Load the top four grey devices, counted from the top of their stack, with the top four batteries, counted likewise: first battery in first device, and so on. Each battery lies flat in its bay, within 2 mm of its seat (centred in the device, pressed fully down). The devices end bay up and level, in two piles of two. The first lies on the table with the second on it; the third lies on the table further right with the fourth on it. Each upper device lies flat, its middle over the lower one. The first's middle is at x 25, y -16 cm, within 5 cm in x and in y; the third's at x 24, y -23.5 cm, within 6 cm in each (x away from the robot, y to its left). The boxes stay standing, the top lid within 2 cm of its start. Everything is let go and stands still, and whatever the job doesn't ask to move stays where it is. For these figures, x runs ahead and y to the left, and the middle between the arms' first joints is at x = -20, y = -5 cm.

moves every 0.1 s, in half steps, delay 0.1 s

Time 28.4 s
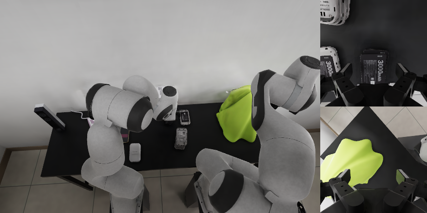C559 R618699360502600502434502425085e552628257 L508776394499600507400499500079e466628328

L500500500500500500460
L500500500500500500460
L500500500500500500460
L500502500500500500460
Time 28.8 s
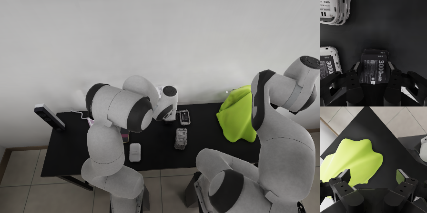C559 R618699360502600502434502425085e552628257 L508776394499600507400499500046e466628328

L500502500500500500460
L500502502500500500460
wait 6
L502488500
L501476496
L504446487498500500490
L505418479498502500490
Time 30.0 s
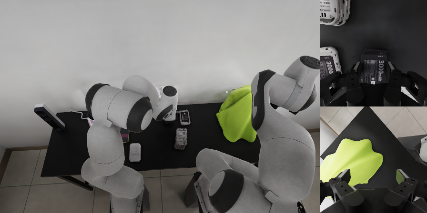C559 R618699360502600502434502425085e552628257 L508776394499600507400499500046e466628327

L520402444496504503490
L534398410494506503490
L550420369493508505490
L562444344491508506490
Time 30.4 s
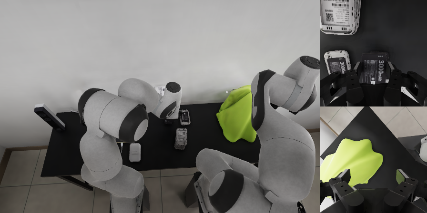C559 R618699360502600502434502425085e552628257 L511766390498600505400498502046e463624319

L567470335491508506490
L569486337491504506490
L551508376494500503490
L533524416
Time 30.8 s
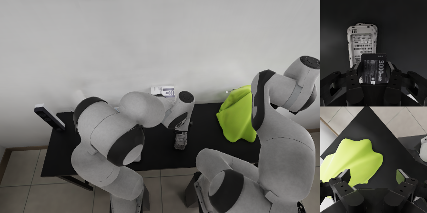C559 R618699360502600502434502425085e552628257 L522759365494600500401494510046e463619304

L515528457
L506528485500494498490
L507522495500494498490
L510516498500494498490
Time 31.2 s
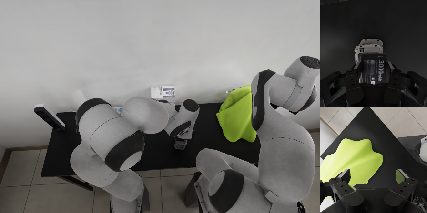C559 R618699360502600502434502425085e552628257 L524762357493600499401493511046e464619302

L510514500500494498490
L511510502500494498490
L511510502500494498490
L511510502500494498490
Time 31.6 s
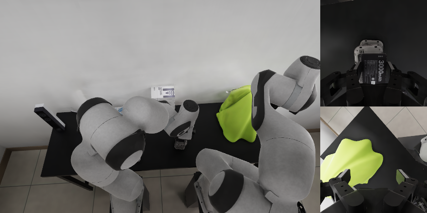C559 R618699360502600502434502425085e552628257 L524762357493600498401493510046e464619303

L509508503
L506506501
L506504501
L506500501
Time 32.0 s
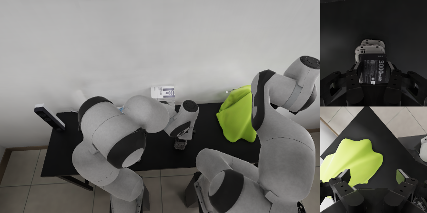C559 R618699360502600502434502425085e552628257 L524764357494600498401494508046e465620304

L506498501
L504496499
L500498500
hold
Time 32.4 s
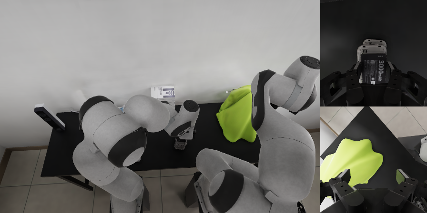C559 R618699360502600502434502425085e552628257 L526764357494600498400494508046e465620305

L496498501
L496498501
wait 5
L498500498
L498502500
L500504500
L500504500
L500506500
L500508500
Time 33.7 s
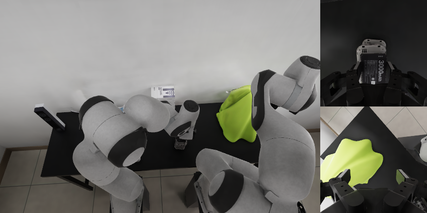C559 R618699360502600502434502425085e552628257 L525764357494600498401494508046e465620305

L502510500
L502512498
L502512500
L504510499
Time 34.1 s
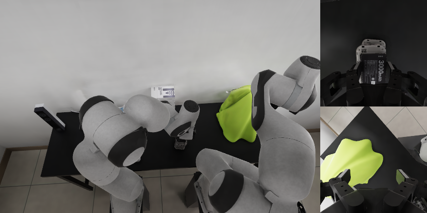C559 R618698360502600502434502425085e552628257 L525764357493600498401493508046e465620305

L506510501
L507508503
L509508505
L509508505
L509508505
L511510504
L511510506
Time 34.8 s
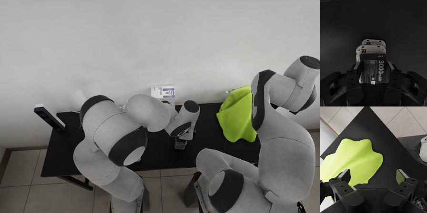C559 R618698360502600502434502425085e552628257 L525764357493600498401493508046e465620306

L511510506
L509508507
L509506505
L509506505
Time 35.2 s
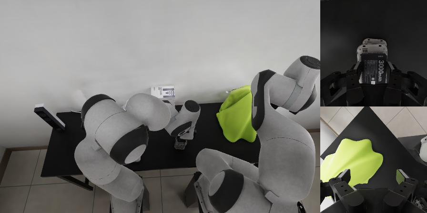C559 R618698360502600502434502425085e552628257 L526765358493600498401493508046e466621307

L507508505
L507508505
L507508503
L505506503
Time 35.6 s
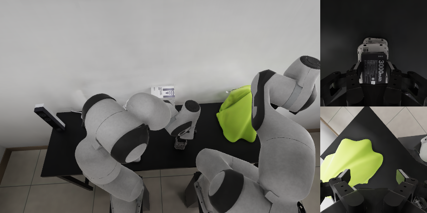C559 R618698360502600502434502425085e552628257 L526765358493600498401493508046e466621308

L505506503
L504504501
L504504501
L502502502
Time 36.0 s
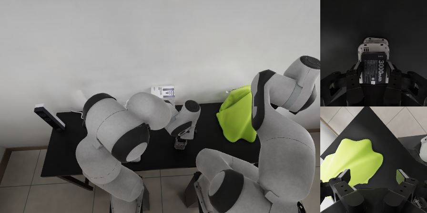C559 R618698360502600502434502425085e552628257 L527766358493600498401494508046e467621308

hold
hold
hold
hold
L500500500500500500534
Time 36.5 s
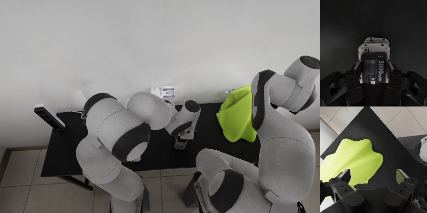C559 R618698360502600502434502425085e552628257 L527766358494600498400494508046e467621309

L500500500500500500534
L500500500500500500534
L500500500500500500528
L500500500500500500516
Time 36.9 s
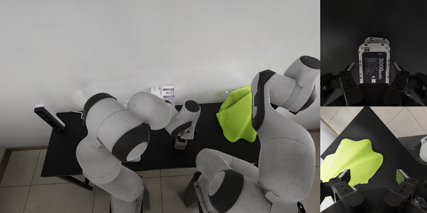C559 R618698360502600502434502425085e552628257 L527766359494600498400494508064e467621309

L498500500500500500505
L498502500
L498502500
L498502500
L498500500
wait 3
L498506502
L499512506501500496500
L499516508503500493500
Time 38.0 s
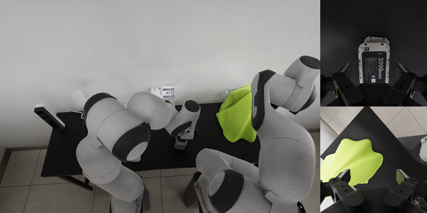C559 R618698360502600502434502425085e552628257 L527766359494600498400494508080e467621309

L497520509503500491500
L493522507501500494500
L491522506501502494500
L492516503
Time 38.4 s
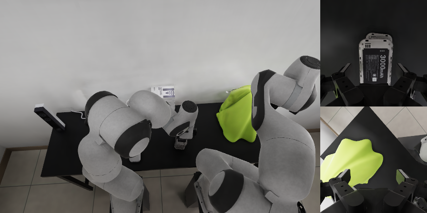C559 R618698360502600502434502425085e552628257 L527769361498600500400498507080e468622311

L494510501
L493504497
L493500497
L493498497
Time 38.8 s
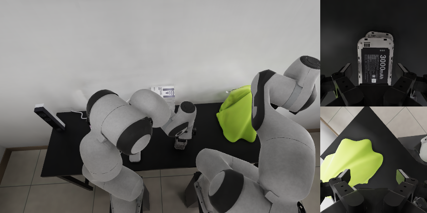C559 R618698360502600502434502425085e552628257 L527771361499600500400499506080e468623313

L493498497
L493498497
L496498499
L496498499
L498496500
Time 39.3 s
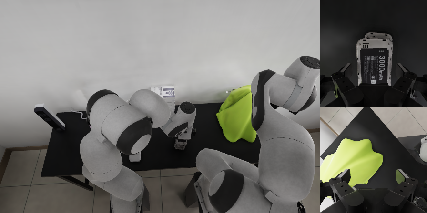C559 R618698360502600502434502425085e552628257 L527771361499600500400499508080e468623313

L498496500
L498496500
L498496500
L498496500
L500496500
L500496498
hold
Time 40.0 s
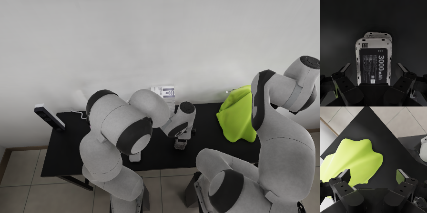C559 R618698360502600502434502425085e552628257 L527771361499600500400499508080e468623313

hold
hold
hold
hold
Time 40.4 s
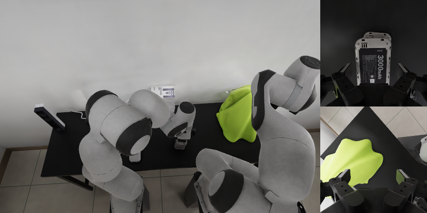C559 R618698360502600502434502425085e552628257 L526771361499600500400499508080e468622313

hold
L502500498498498500460
L502500500498498500460
L502500500498500500460
L502500500500500500460
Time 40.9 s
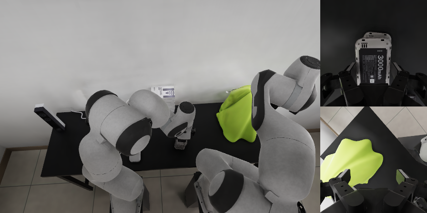C559 R618698360502600502434502425085e552628257 L526770361500600500400500508062e468622312

L502502498500500500460
L502502498500500500460
L502502498500500500460
hold
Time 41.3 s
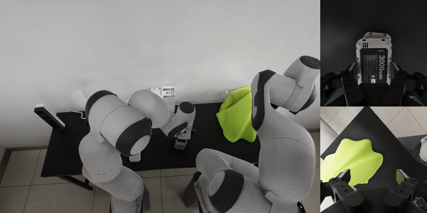C559 R618698360502600502434502425085e552628257 L526770361500600500400500508059e468622312

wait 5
L503488504
L503476508
L512468539500498500490
L519462572500496500490
L531466617500492500490
L536474650500488500490
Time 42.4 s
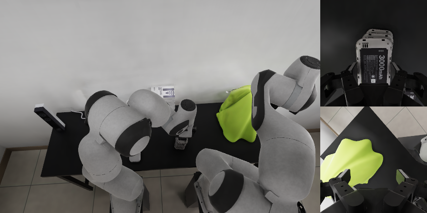C559 R618698360502600502434502425085e552628257 L528767365500600500400500506060e468622313

L541490670498486500490
L545506679496486501490
L535536656496488503490
L525562632496490503490
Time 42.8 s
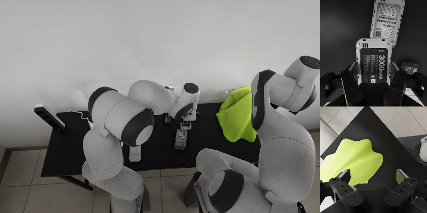C559 R618698360502600502434502425085e552628257 L534762385501600501400501498060e469626320

L510572590498494502490
L501572557499494504490
L496556537
L496538529
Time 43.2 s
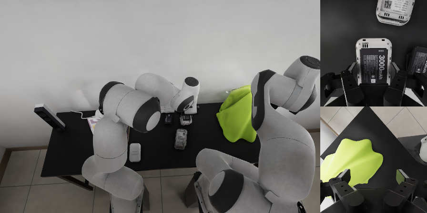C559 R618698360502600502434502425085e552628257 L536771396500600498400500495060e473633332

L496526527504496501490
L496518527506496501490
L496516527506496501490
L494518527506498501490
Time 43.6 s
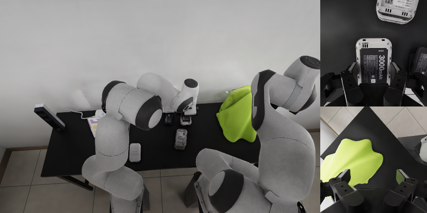C559 R618698360502600502434502425085e552628257 L535774396500600497400500495060e474635334

L494518525504498501490
L494518523
L494518523
L494516523504498501490
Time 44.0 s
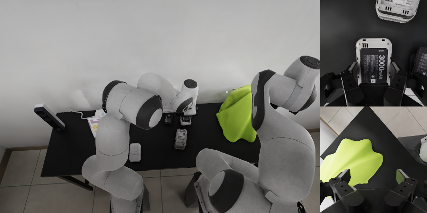C559 R618698360502600502434502425085e552628257 L535776396501600497400500495060e474635335

L494516525504498501490
L494514525507498503490
L496512525507498503490
L496510525504498501490
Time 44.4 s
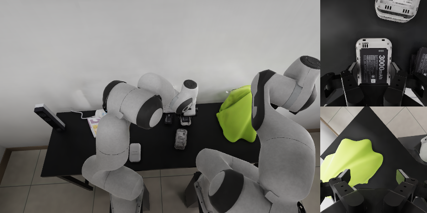C559 R618698360502600502434502425085e552628257 L535777396500600498400500495060e475636336

L498510523
L498510523
L497508521
L501508516
